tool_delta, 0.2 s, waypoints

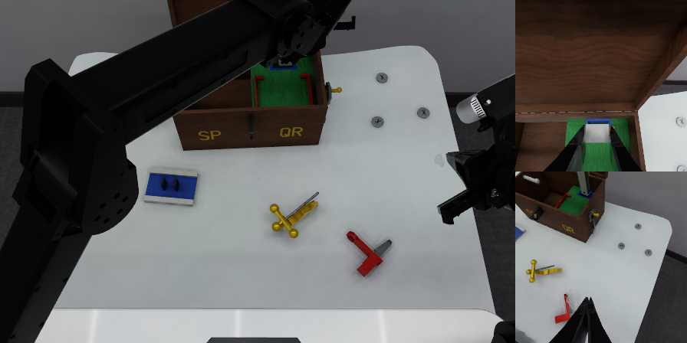R 234 468 237, -34 70 62, 88 0 48, 0. L 47 519 492, -1 69 72, 100 -2 4, 22. Camera 691, 0 90 43, 100 0 0

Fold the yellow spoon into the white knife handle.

R500500500498500501500 L503498496501501500488
